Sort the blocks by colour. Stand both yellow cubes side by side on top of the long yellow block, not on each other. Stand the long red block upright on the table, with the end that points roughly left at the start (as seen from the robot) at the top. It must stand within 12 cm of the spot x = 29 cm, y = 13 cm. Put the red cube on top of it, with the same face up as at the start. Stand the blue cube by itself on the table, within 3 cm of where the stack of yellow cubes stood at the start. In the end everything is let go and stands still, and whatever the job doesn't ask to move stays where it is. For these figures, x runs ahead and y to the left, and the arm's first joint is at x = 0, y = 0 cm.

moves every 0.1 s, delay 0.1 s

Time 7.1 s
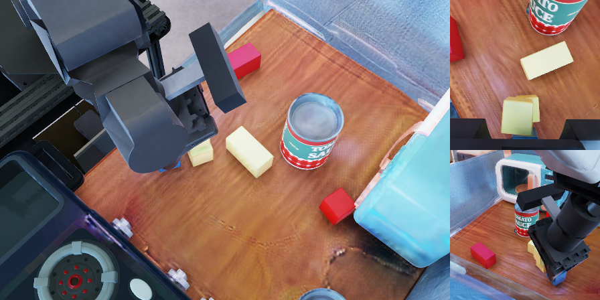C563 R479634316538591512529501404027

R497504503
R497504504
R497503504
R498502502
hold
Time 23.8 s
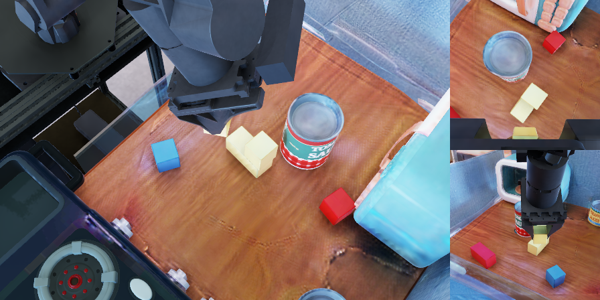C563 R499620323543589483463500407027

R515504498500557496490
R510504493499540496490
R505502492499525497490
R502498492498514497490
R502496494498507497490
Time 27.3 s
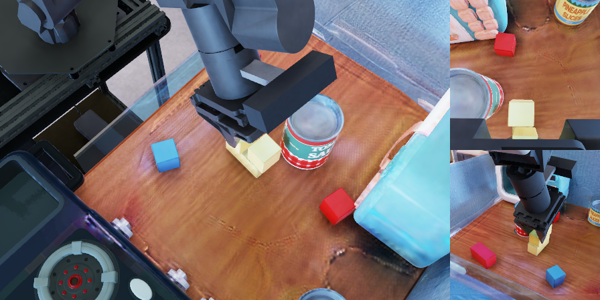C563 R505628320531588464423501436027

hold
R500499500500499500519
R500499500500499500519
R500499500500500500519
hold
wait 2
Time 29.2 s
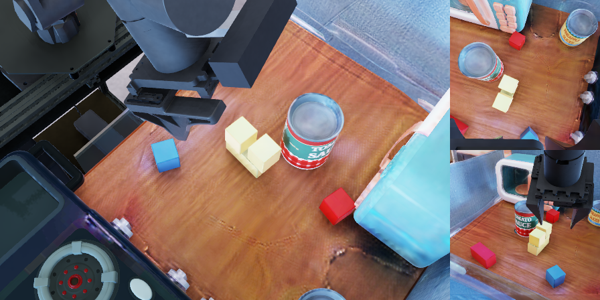C563 R486607314540590485464500407056

R464520504501445504500
R473533504501446503500
R486542505501456502500
R492546507501467501500
R498529504500479499500
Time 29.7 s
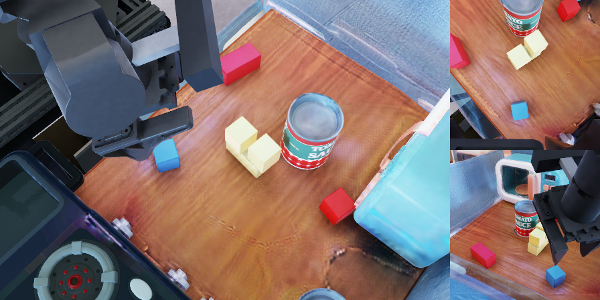C563 R473620315536593510517504402056

R503512497497488497500
R506501493496494496500
R505499494497496497500
R503499497498498498500
R502500498
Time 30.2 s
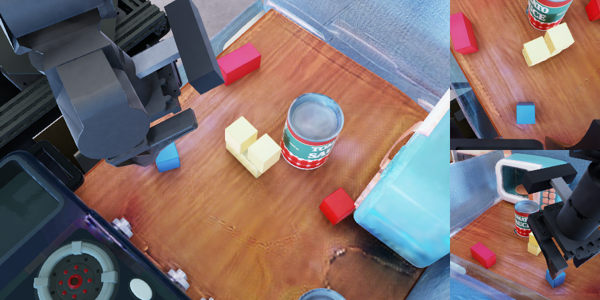C563 R473623315536592513527502404056

R502500499
hold
hold
hold
hold
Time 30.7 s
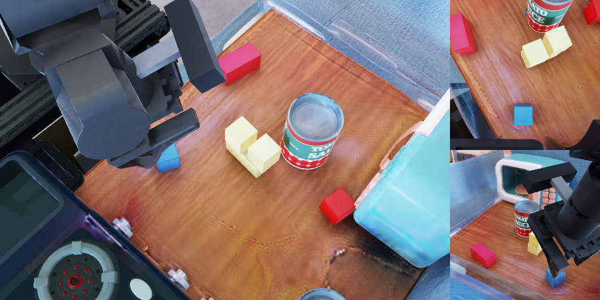C563 R474623314537592512528501404056

R504510502
R509521503
R512528503
R515531502
R514526499
R513521497
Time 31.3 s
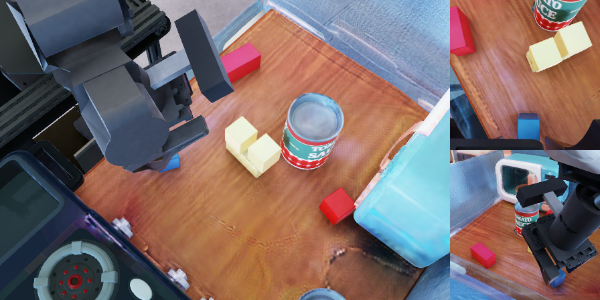C563 R476632317537592514530503405056

R510512495
R506506495
R503503496
R501503499
R500503500
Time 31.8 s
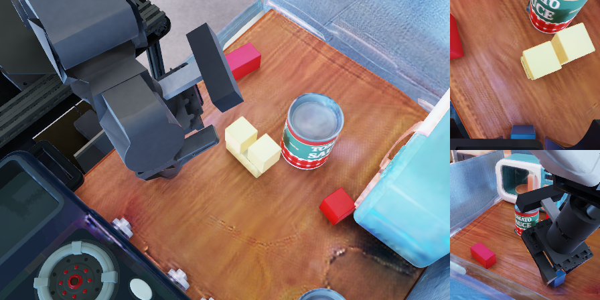C563 R479635316539592511529500404056

R500503501
R499503501
R499502501
hold
hold
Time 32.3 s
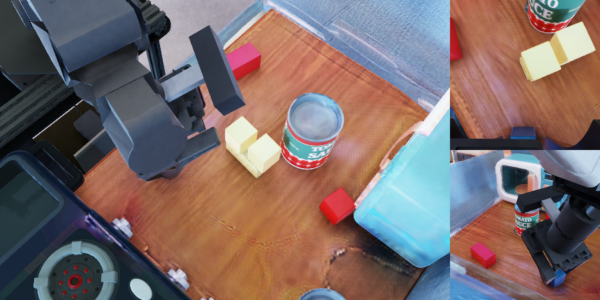C563 R479635316538592512527501404056

hold
hold
R499500500500499500460
R500500500500499500460
R500500500500499500460
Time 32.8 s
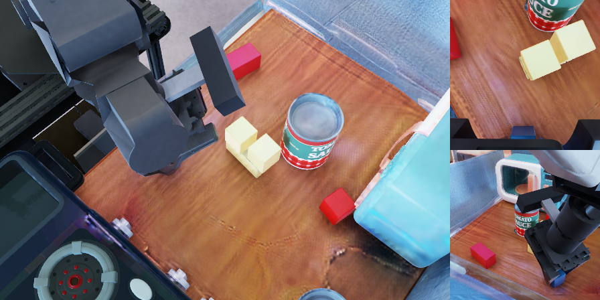C563 R479635316537592512527501404027

R500500500500499500475
R500500499500499500475
R500500500500499500475
R503484500
R506469501
R519459503
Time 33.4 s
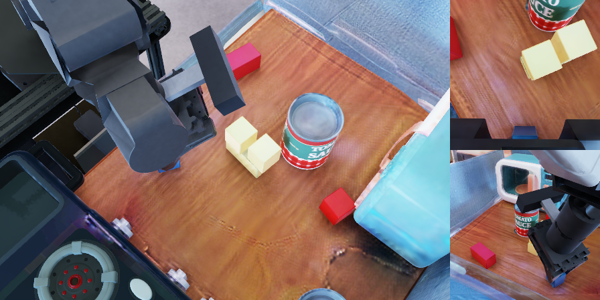C563 R479634317536592513528503404026

R531455504
R531478507
R525502508501503500490
R512521506503505501490
R506529502502505501490
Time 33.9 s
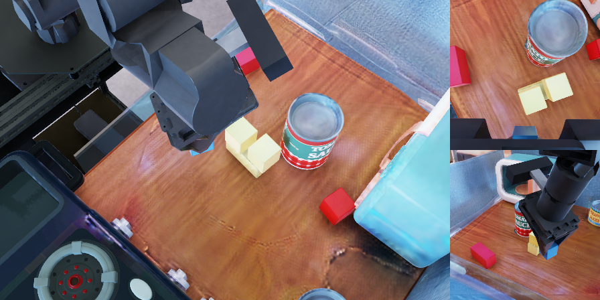C563 R490628319537592514532501405026

R503525499500504500490
R504518496499503498490
R505508494498502497490
R505503495498502497490
R504500497498502498490
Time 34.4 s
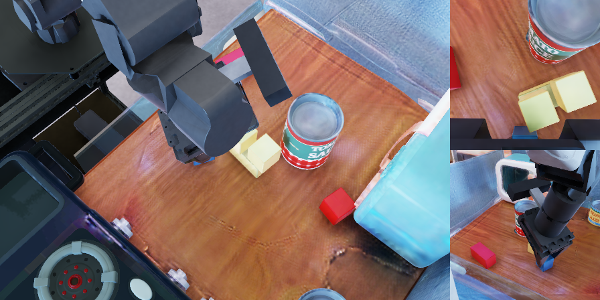C563 R490635319536592514530502405026

R503499498
R502499499
hold
hold
hold
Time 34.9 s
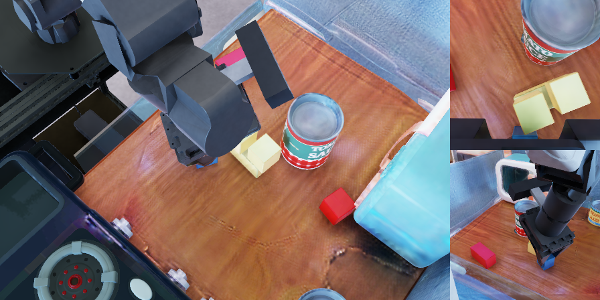C563 R491636318537592513528502404026

hold
R500499500500500500519
R500499500500500500519
R500499500500500500519
hold
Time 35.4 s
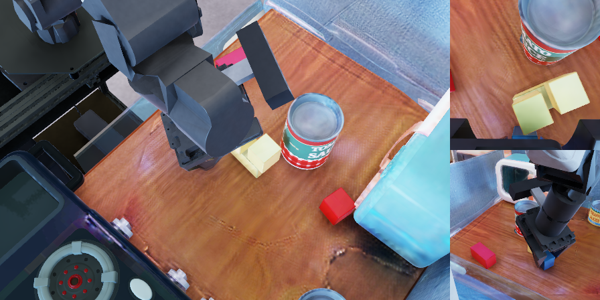C563 R491636318537592512528502404047

hold
hold
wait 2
R496482500500500500510
R492466500500500500510
R490441507500495499507
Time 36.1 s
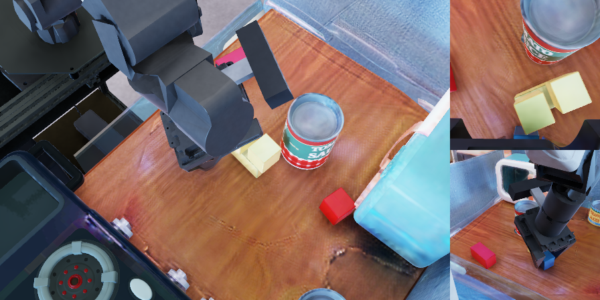C563 R490634319536592514528503404056

R491423513499491499500
R499437539500486499500
R506460564502483501500
R512496583505481504500
R515518584506484506500
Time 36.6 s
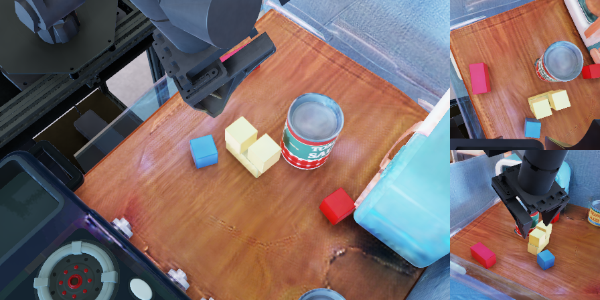C563 R494612337538591518549497413055

R511534561505491506500
R512538538502497503500
R512525513
R511512500498504497500
R511503495498504497500
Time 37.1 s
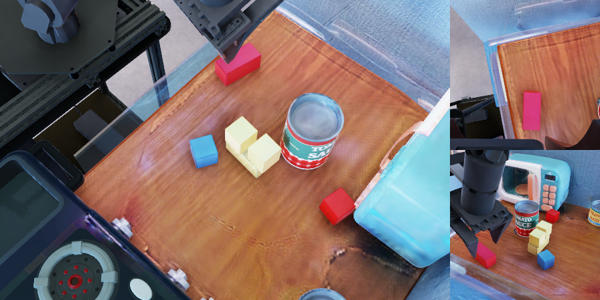C563 R495622351531592524555503417055

R508502495499502498500
R504503497
R502503498
R501503499
R500502500
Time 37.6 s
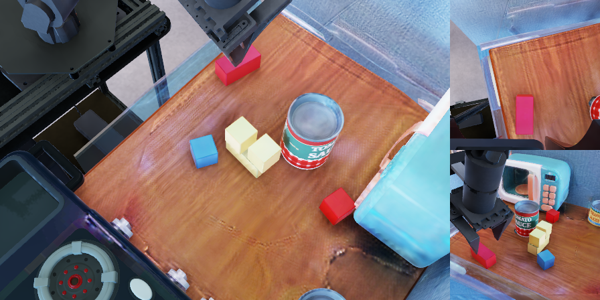C563 R497622350533592522554501416055

hold
hold
hold
R504511503
R508522505
R511530507
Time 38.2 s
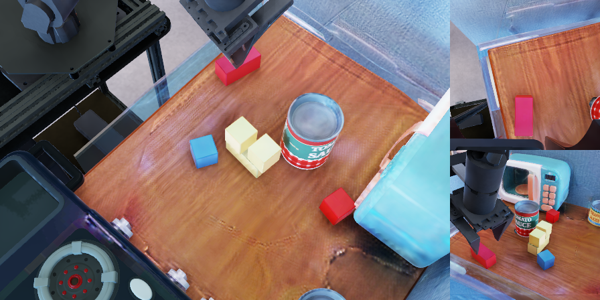C563 R498625351532592522554502416055

R513531507
R515523505499501497500
R517517502498501495500
R515511501499501495500
R515511501499499495500
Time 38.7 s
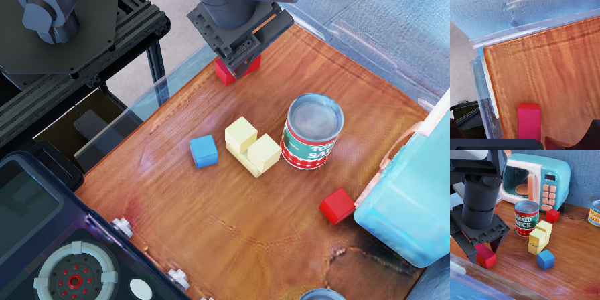C563 R498633353529593522552504415055

R515511502499498494500
R515510502499498494500
R515511502499498494500
R515511502499498494500
R515511502499497494500
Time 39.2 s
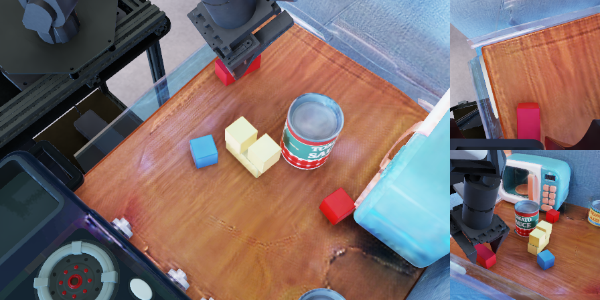C563 R498633353529593521551504414055

R515511502500497494500
R515511502500497494500
R515511502500497494500
R515511502500497494500
R515511502500497494500
R515511502500497494500
R517507502500497494489
R519504501500497494489
R520504500499497494495
R513500501500498495506
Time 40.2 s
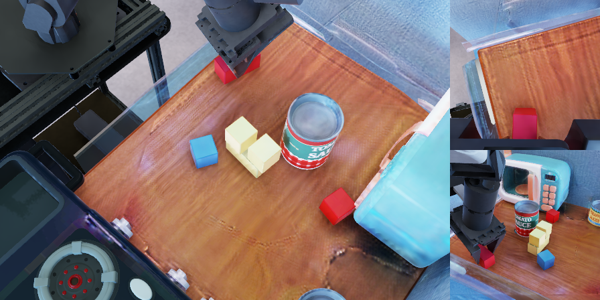C563 R501635353530593521551503414045

R509499501500498496500
R506500502500498497500
R504501502
R502501503
R501501503
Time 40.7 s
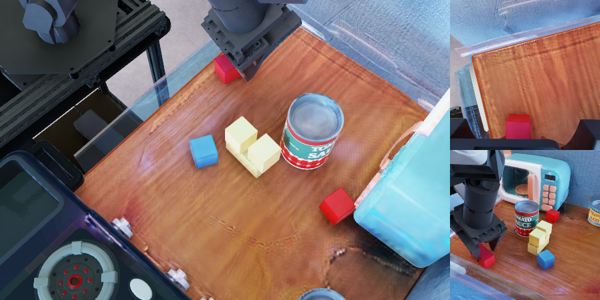C563 R503635352533592521552501414044

R501501503
R501501503
R501500503
R500500502
hold
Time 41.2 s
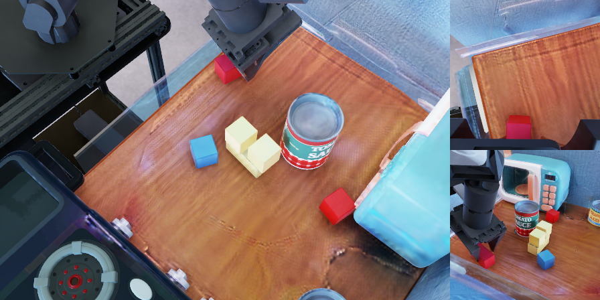C563 R503635353533592521552501415044

hold
hold
hold
hold
hold
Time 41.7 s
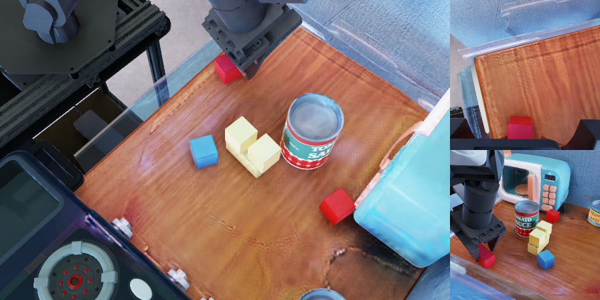C563 R503635353533592522553501415044

R500500500500500500460
R500500500500500500460
R500500500500500500471
R500500500500500500475
R500500499500500500475
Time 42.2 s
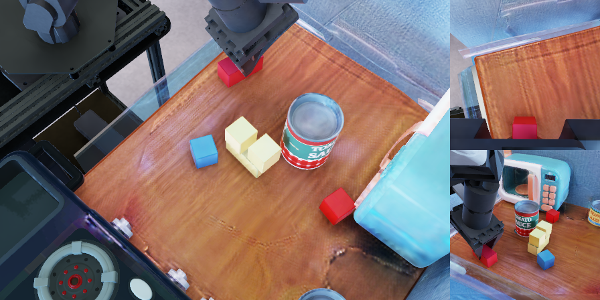C563 R503635353533592522553501415026

R500500499500500500475
R499484496
R498467494500498501490
R496458481499491501490
R496454469499484499490
R493477467499482499490
R487503473500481501490
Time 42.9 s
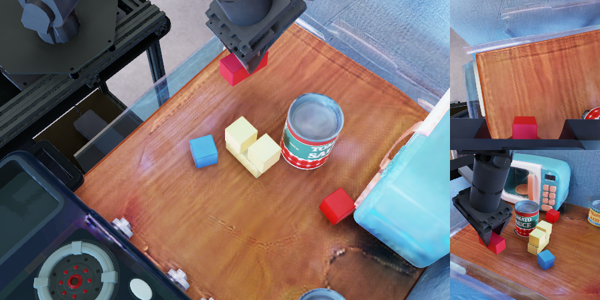C563 R504623344534591523560498420026

R487525488501485504490
R491531496502489503490
R497525500501494500490
R503519497500497498490
R507509495499499496490
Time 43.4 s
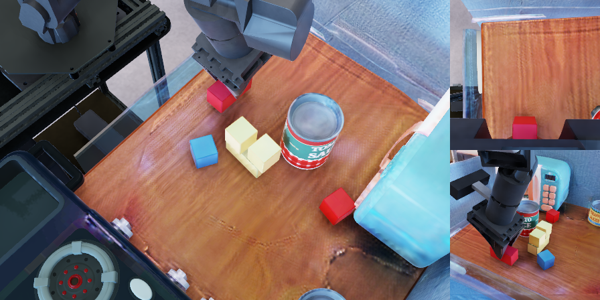C563 R498634342524592530570505428026

R508503494499499496490
R506500496499500497490
R504499496
R502499497
R502500498
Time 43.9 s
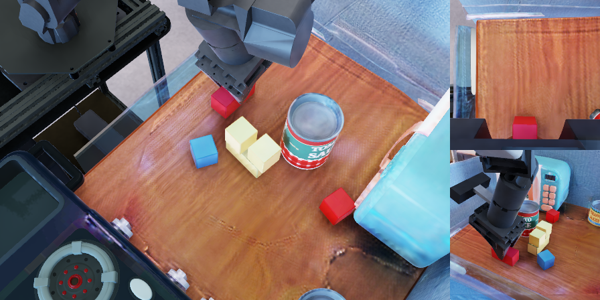C563 R500635341526592529570502429026

R502500498
hold
hold
hold
R500499500500500500519
R500499500500500500519
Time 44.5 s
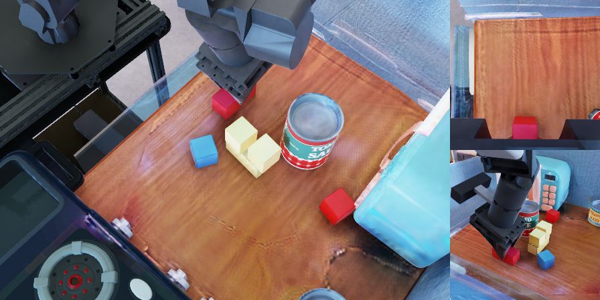C563 R500635340527592529570502429026

R500499500500500500519
hold
hold
hold
hold
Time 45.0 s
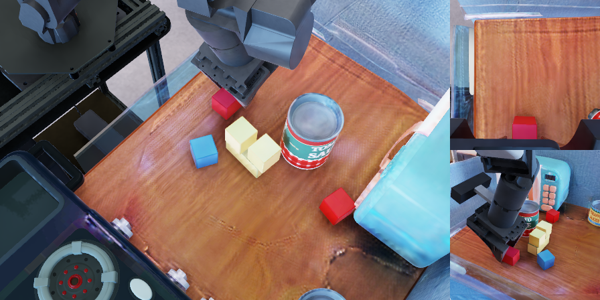C563 R500635340527592529570502429044

hold
R499483501498500501518
R498468503496500503518
R494457498484501515510
R490452492471501526500
R482466487467502531492
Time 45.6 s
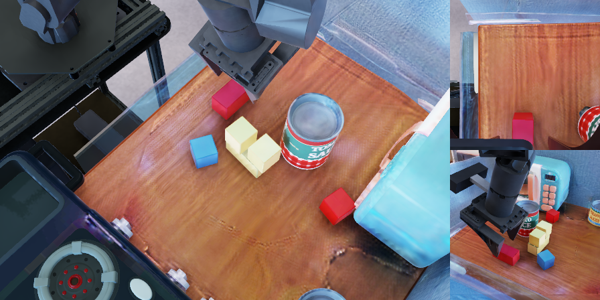C563 R503625340520596520572499431061

R472485480468505533494
R466500480478508527500
R471501482485507518500
R483494489490505508500
R492493493493503504500
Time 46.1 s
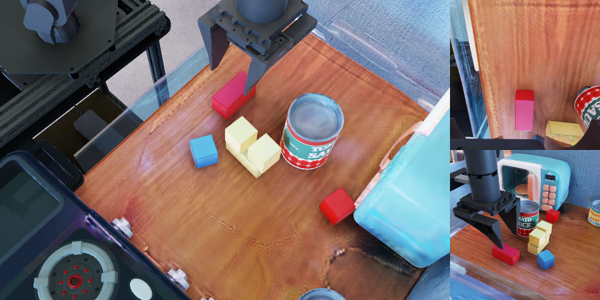C563 R498622337494600496571501430055

R495495496495502502500
R496495497496502501500
R498496498
R499497499
R500497500
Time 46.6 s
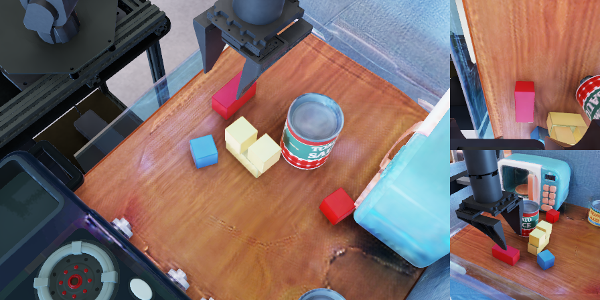C563 R496621335492599492570500428055

R501497501
R501498501
R501498501
R501498500
hold
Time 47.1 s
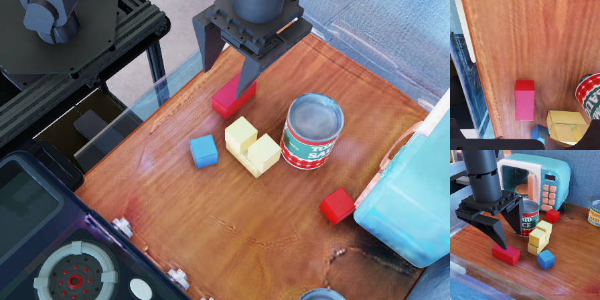C563 R496621335492599491570499428055

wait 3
R503513503
R506525505501499500500
R507535507
R506543507
R505541506
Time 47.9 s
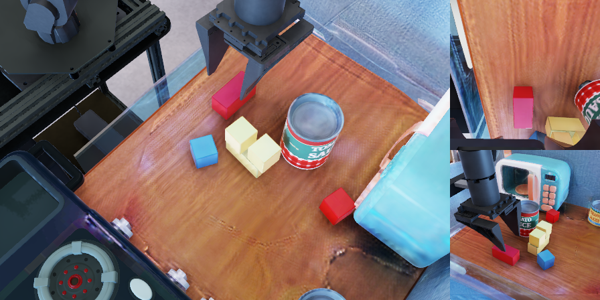C563 R497626337494599491571498429055

R505537504
R504525503
R502518503
R500514503
R498513503
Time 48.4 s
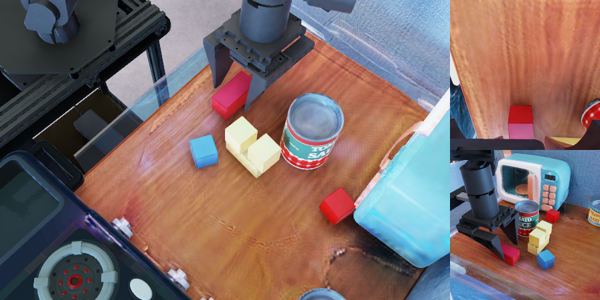C563 R500632337495599490570496429055

R496513503502501503500
R495513503502501504500
R495511503502500503500
R496507502
R499502501
